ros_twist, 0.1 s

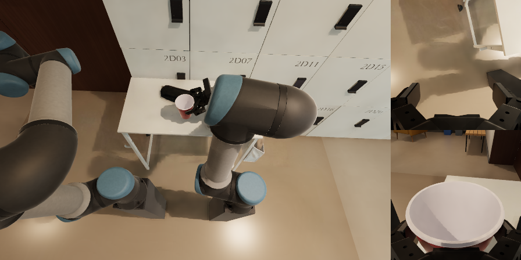R 409 18 146, -15 90 -41, 99 17 0, 85. L 339 549 265, 8 -2 -100, -24 -97 0, 85. Camera -149 -33 929, 47 0 -88, 3 -100 2

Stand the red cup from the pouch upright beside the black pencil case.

right_twist: {linear: {x: 0.001, y: -0.005, z: -0.046}, angular: {x: 0.00, y: 0.00, z: 0.00}}
right_gripper: {position: 0.085}
left_twist: {linear: {x: 0.000, y: 0.000, z: 0.000}, angular: {x: 0.00, y: 0.00, z: 0.00}}
left_gripper: {position: 0.085}
